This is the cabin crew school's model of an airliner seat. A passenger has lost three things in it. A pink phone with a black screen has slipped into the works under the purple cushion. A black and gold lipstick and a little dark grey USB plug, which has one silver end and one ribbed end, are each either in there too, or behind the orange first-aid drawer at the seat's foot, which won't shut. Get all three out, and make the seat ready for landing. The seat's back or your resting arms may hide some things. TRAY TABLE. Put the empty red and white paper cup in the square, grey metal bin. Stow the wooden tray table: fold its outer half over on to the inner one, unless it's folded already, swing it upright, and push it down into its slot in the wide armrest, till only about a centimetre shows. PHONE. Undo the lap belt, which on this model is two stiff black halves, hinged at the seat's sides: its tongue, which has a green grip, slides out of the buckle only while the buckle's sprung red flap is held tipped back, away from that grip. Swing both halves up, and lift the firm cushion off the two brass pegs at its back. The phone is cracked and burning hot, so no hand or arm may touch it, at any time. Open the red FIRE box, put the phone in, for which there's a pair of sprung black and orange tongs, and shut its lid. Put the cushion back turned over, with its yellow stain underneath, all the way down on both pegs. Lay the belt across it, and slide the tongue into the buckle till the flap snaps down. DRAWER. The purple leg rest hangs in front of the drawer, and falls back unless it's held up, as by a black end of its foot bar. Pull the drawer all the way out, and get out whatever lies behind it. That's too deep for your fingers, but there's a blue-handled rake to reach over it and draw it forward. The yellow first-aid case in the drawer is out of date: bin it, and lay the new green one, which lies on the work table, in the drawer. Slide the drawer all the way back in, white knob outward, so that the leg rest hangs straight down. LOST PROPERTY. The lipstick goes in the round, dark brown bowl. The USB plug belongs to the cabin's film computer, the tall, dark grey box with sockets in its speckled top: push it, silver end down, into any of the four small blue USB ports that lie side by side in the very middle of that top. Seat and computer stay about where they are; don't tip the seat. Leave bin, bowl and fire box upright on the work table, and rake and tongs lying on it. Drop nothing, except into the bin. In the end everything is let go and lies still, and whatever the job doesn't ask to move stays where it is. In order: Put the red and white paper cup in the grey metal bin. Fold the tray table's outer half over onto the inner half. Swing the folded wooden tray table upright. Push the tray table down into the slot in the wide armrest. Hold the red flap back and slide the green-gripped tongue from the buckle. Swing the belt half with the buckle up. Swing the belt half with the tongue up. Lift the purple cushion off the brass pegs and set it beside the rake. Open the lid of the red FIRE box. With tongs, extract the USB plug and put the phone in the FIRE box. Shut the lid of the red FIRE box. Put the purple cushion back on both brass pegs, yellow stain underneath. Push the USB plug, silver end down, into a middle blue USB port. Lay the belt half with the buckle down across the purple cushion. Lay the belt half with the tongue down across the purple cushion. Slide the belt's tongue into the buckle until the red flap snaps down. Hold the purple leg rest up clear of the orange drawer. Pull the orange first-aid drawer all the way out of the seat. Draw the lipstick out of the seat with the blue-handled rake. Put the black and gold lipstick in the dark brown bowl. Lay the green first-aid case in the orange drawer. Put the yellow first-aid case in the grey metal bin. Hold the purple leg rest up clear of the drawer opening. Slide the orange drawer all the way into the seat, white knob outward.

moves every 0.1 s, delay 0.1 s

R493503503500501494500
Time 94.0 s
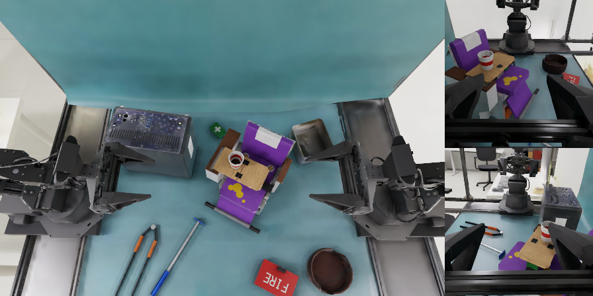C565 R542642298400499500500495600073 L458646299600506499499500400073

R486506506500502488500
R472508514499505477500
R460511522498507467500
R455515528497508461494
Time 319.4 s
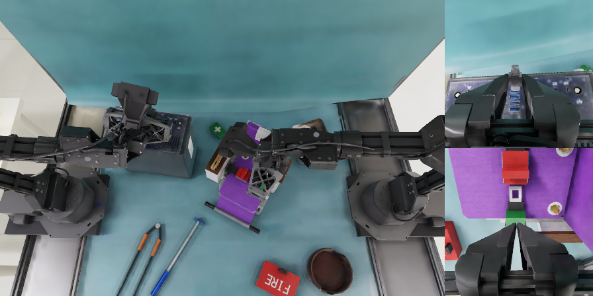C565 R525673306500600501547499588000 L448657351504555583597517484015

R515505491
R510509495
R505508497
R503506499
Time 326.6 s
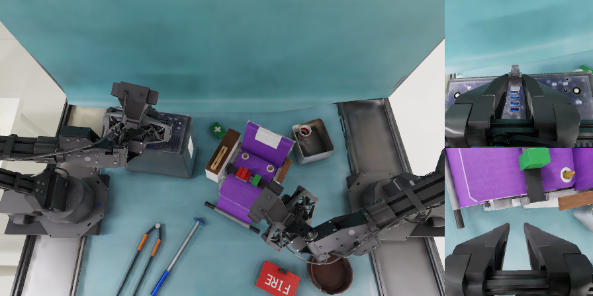C565 R531685290474578556561468573019 L448657351504555583597516484015

R495546479504485524506
R492543481496485518507
R491540482492486513500
R492534484491488508500
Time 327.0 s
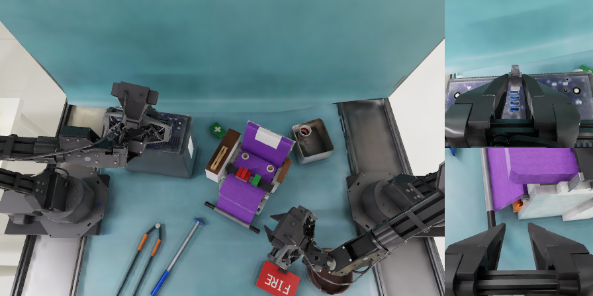C565 R527698281445569547556489582027 L448657351504555583597516484015

R494530487491490504500
R497522492494493502500
R500517498496496500500
R502511503
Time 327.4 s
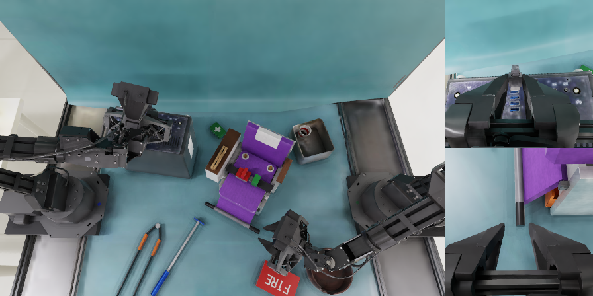C565 R524705276437570532548502588027 L448657351504555583597516484015

R503508505
R504506506
R504506507
R504506507502501498500
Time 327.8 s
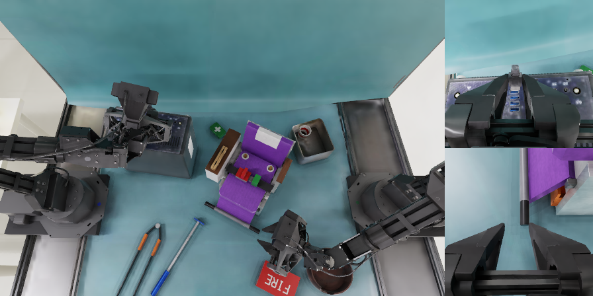C565 R524706275437571531547503588027 L448657351504555583597516484015

R504506507502501498500
R504506507503501499500
R504505506503500499500
R504505506503500499500
R505506506502500498500
R505506506
R505505506502501498500
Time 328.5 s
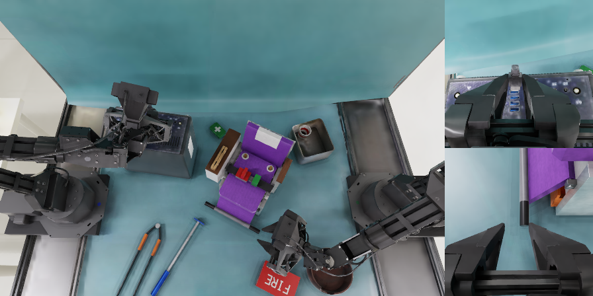C565 R524706275436571531547503588027 L448657351504555583597516484015

R504505506503501499500
R504504506503501499500
R504504506
R504504506
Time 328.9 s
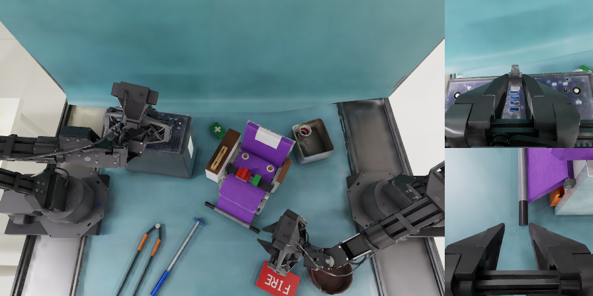C565 R524706276437571531547503588027 L448657351504555583597516484015

R504504505
R504505505
R504504506
R504504505
R504504506
R504504505
R504505505
R504504505
R504505505
R504504505 L500501499
R504505505 L500502497
R504505505 L498504496
R504504506 L498505494
R504504506 L498506493
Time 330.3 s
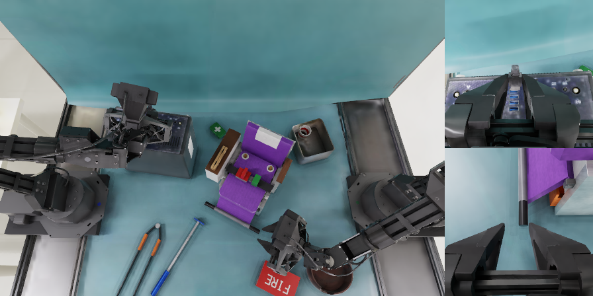C565 R524706276437571531547503588027 L448657350504555583598516485015

R504505505 L497506493501499501490
R504505505 L496507493
R504505505 L497507494
R504505505 L498507496
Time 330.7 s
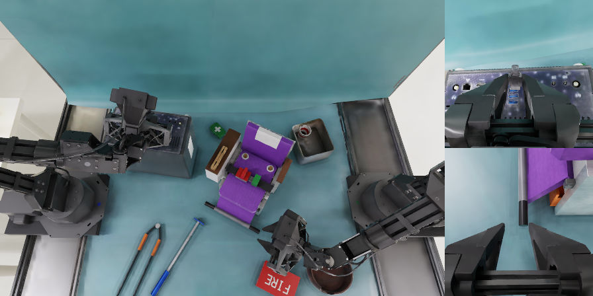C565 R524706276437571531547503588027 L448658348504555584598515486015

R504505505 L498507497
R504504506 L498508498
R504504505 L498508498
R504505505 L498508499
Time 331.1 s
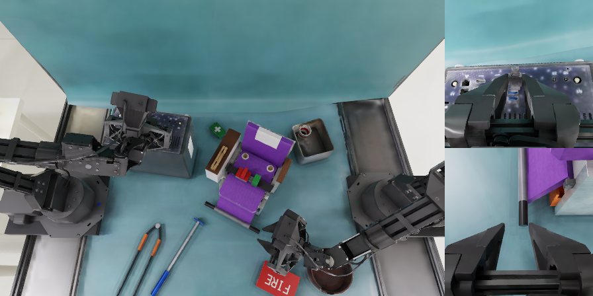C565 R524706276437571531547503588027 L447660348503555584598515486015

R504505505 L499508499
R504505505 L499508499
R504504506 L499508499
R504505505 L498508499
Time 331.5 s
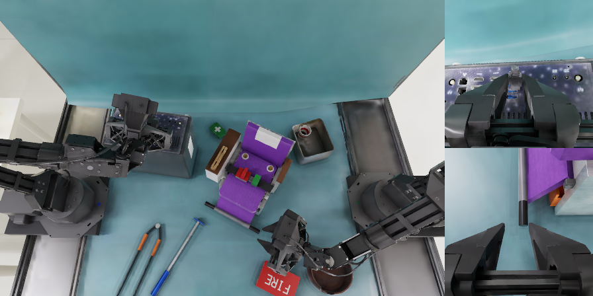C565 R524706276437571531547503588027 L447661348504554584598515486015

R504505505 L498509499
R504505506 L500500500500500500490
R504505505 L500500500
R504505505
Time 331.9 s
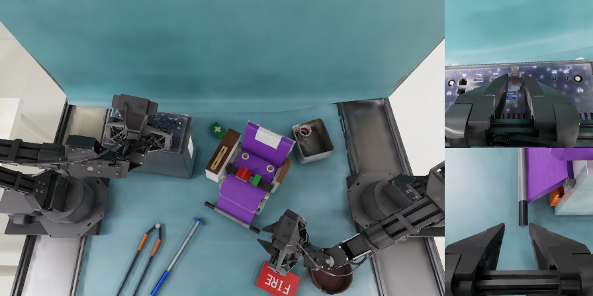C565 R524706276437571532547503588027 L447661348504554584598515486015

R504504504
R502502503
hold
hold
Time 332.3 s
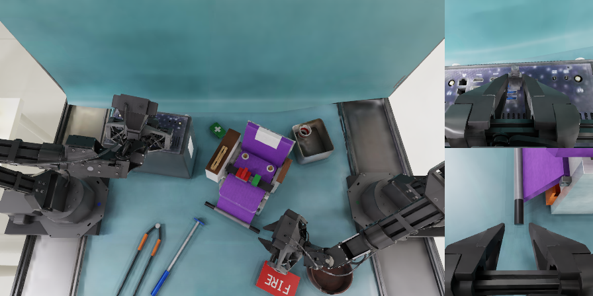C565 R525707277437571533548501588027 L447661348504554584598515486015

hold
L500499500499500501490
L499498500
L496497498
L492496495
L492497496
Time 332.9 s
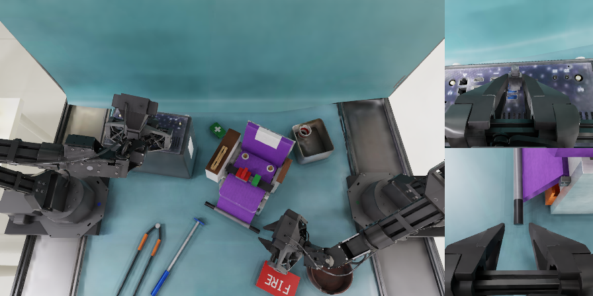C565 R525707277438571533548501588027 L447661347503555584598515486015

L495498498
L496502499
L496502499
L497502499
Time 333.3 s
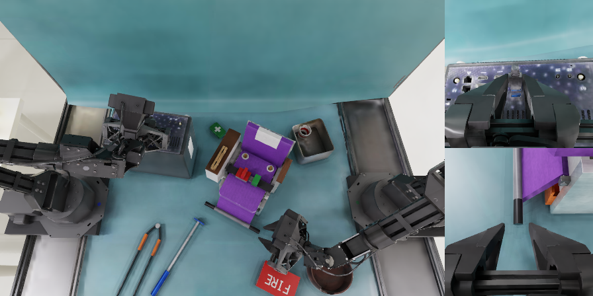C565 R525707277438571533548501588027 L446660347503555584598515486015

L497501499
L497501499
L498501499
L498501499
L498501499
L498500499
L497501500
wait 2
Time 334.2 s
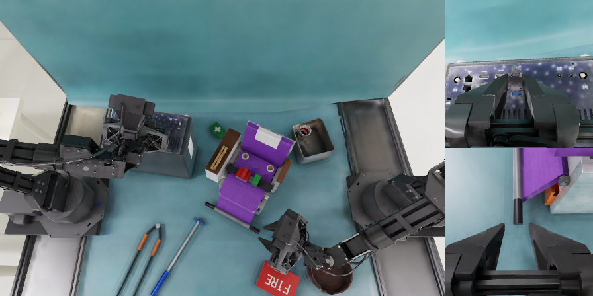C565 R525707277438571533548501588027 L445661347503555584598516486015

hold
hold
hold
hold
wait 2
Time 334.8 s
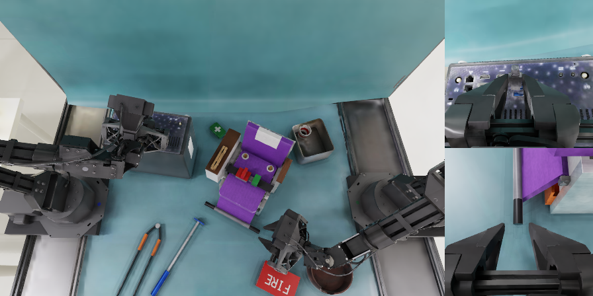C565 R525707277438571533548501588027 L445661347503554584598516486015

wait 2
L501499499499499501490
hold
L501500499
L503501499
L504501499
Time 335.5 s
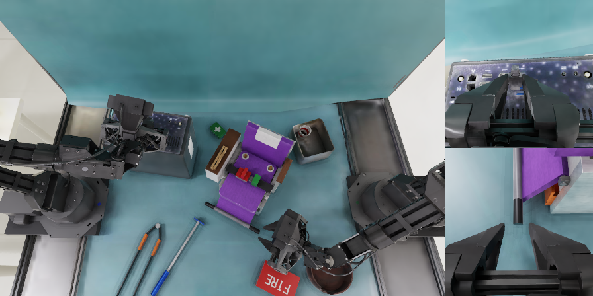C565 R525707277438571533548501588027 L445661347502555584598517487015

L504502499
L504501500
L505501500
L506501500
L506501500
L506501500
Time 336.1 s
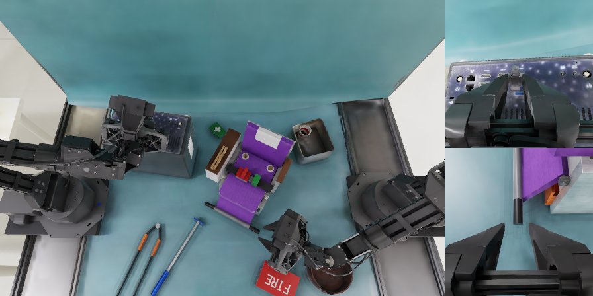C565 R525707277438571533548501588027 L445661347502554584598518487015

L506501500
L505502501
L504502501
L504502500500500498490
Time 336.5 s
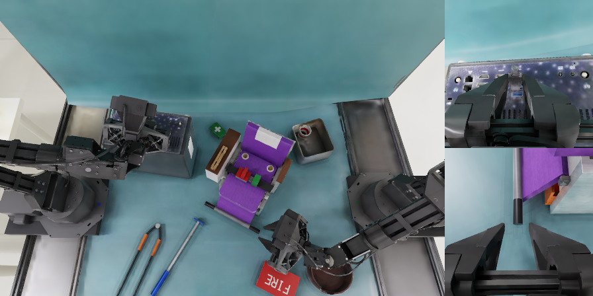C565 R525707277438571533548501588027 L446661347502554584597518486015

L502502500501500497490
L501503500502500497490
L500503499504501497490
L500502498504501496490
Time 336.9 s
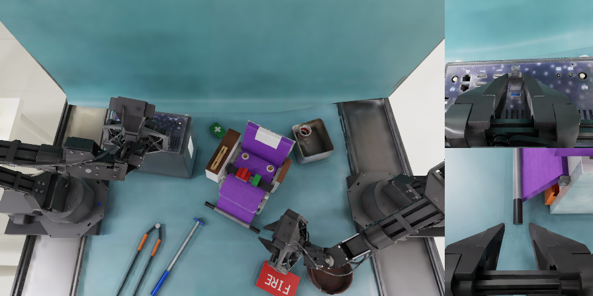C565 R525707277438571533548501588027 L446662347504552585598514487015

L500502498504501496490
L499503498504501496490
L499504498504501496490
L499504498504501496490
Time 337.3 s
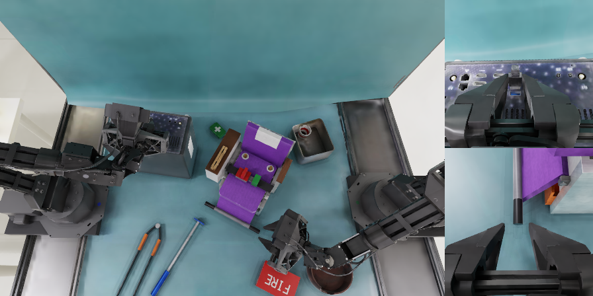C565 R525707277438571533548501588027 L446662346507546588599509487015

L499505499504501496490
L499505499503501497490
L499505499503500498490
L500505498
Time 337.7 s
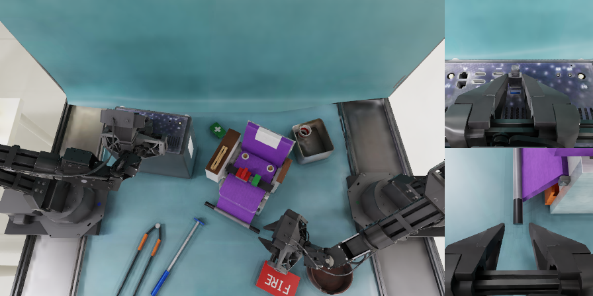C565 R525707277438571533548501588027 L445663346510542590599504487015

L500505499
L500505499
L500505500
L500505500
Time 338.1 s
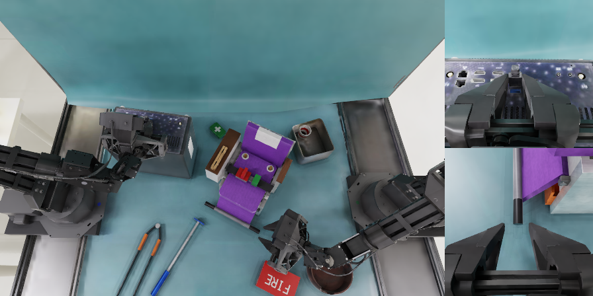C565 R525707277438571533548501588027 L445663346511541591599504487015

L500505500
L500504500
L500504500
L500503499
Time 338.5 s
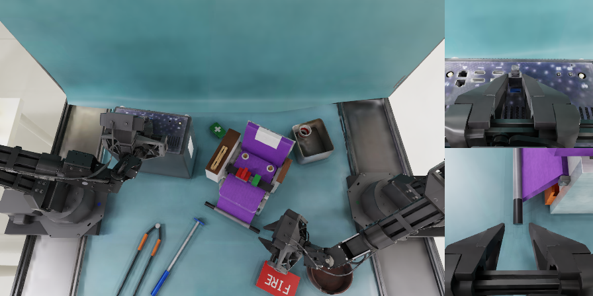C565 R525707277438571533548501588027 L445663346510540591599504487015

L500503499
L500503499
L500503500
L500503500
L500503500
L500503500
L500504499
L500504499
L500504499
L500504499
L500504499
L500504499
L500503500
L499503499
L500503499
L500503500
L500503499
L500504499
L500505499
L500505499
L500506499
L500506499
L500507499
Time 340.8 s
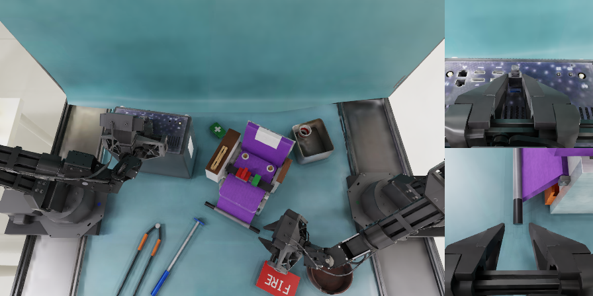C565 R525707277438571533548501588027 L445663346511540591599503487015

L500507499
L500508499
L500508499
L500500500500500500490
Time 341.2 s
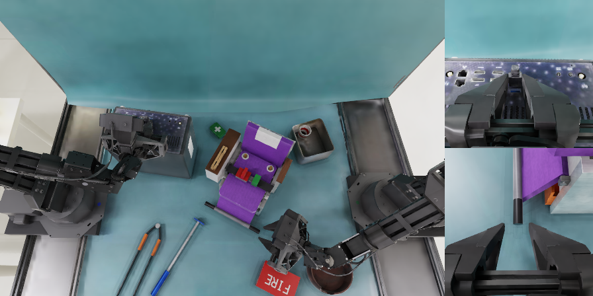C565 R525707277438571533548501588027 L445663346511540591599503487015

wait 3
R498503502
R495505503
R490508507500499500500 L500501500500500500518
R485510509 L500501500500500500518
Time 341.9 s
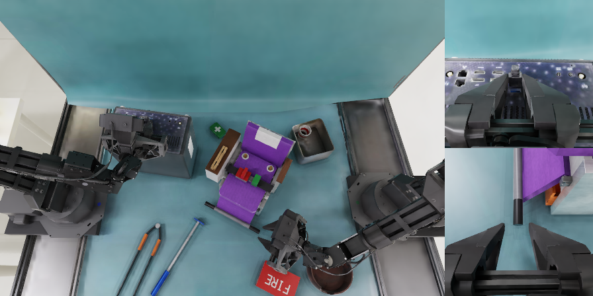C565 R524709278438571533547500589027 L445663346511540591599503487017

R484511509 L500501500500500500514
R484510506
R487507503
R489504501
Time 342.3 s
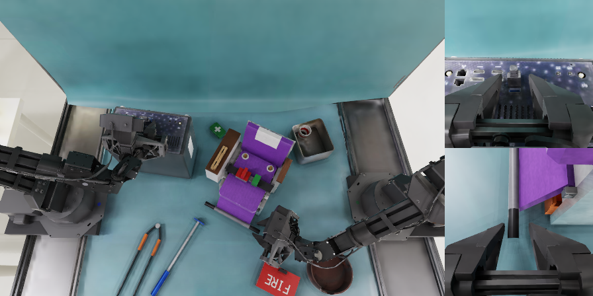C565 R520713281438571533546499589027 L445664346511540591599503487031

R492501501
R494499500
R495498499 L500496496
R495497499 L499492491
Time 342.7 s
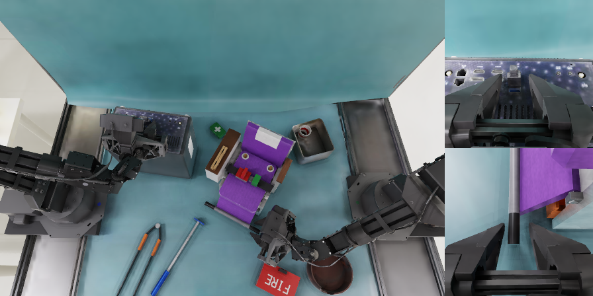C565 R519714281438571533546499589027 L445664346511540591599503487031

R495497499 L500482481
R495498499 L500473474
R495498499 L512479463499501499500
R495498499 L524489455497502499500
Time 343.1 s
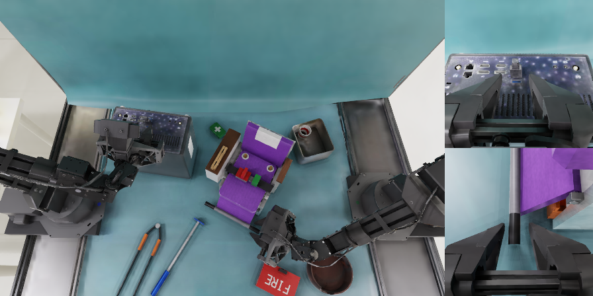C565 R519714281438571533546499589027 L445658338511539591599504487031

R496498500 L537507448498503500500
R496497499 L545519444499503500500
R496497499 L547530444501505501500
R497498500 L547535444503506502500
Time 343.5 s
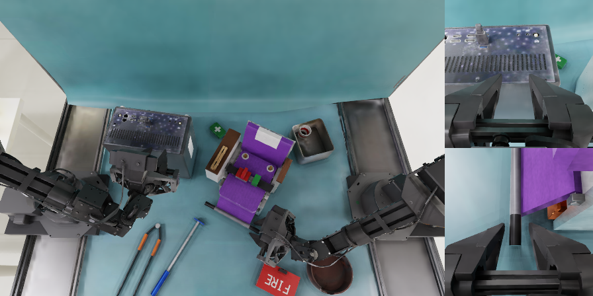C565 R519714281438571533546500589027 L459665319514540591598506482031

R497498500 L544541447504506501500
R498498500 L543544448504507500500
R498498499 L542546450503508498500
R498498499 L541548451503509497500
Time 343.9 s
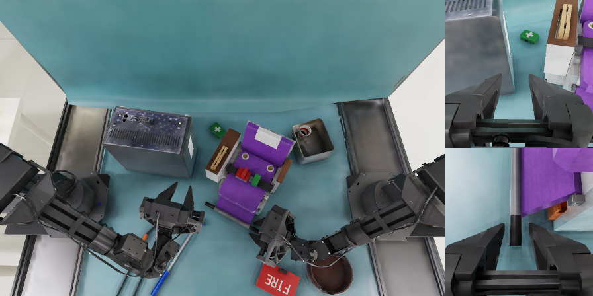C565 R519714281438571533546500589027 L474682300521534591596510474031

R498499499 L540547454502510496500
R498498500 L538544456501511495500
R498498499 L534537461500510494500
R498498499 L531530464499510493500
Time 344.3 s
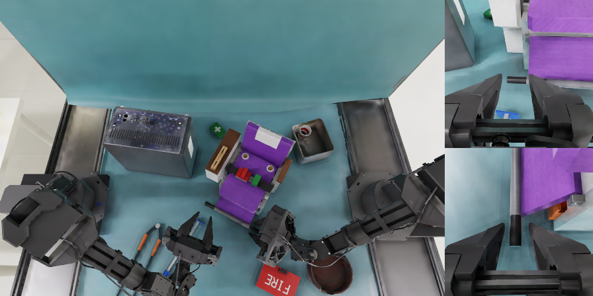C565 R519714281438571533546500589027 L486700285534530589592508462031

R498499499 L526521471498509494500
R498499499 L523516476498507495500
R498498499 L518507483497505495500
R498498499 L513502488497503496500
